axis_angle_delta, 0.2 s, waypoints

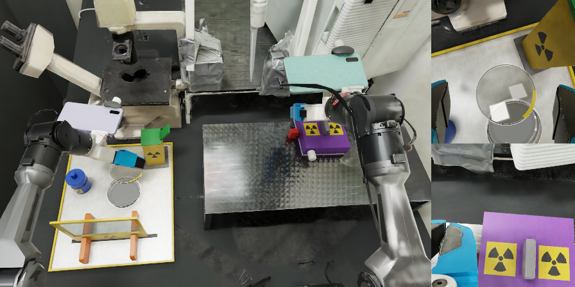R 416 -292 254, 61 -4 -79, -7 -100 -1, 0. L 428 180 67, 33 -21 -92, -36 -93 8, 125. Camera -3 10 856, 50 -12 -86, -14 -99 6

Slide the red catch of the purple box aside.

right position: 0.2 -0.2 -0.2; rotation: -0.61 -0.24 -0.76 0.2
left rotation: -0.02 -0.55 0.83 0.1; gripper: 12.5
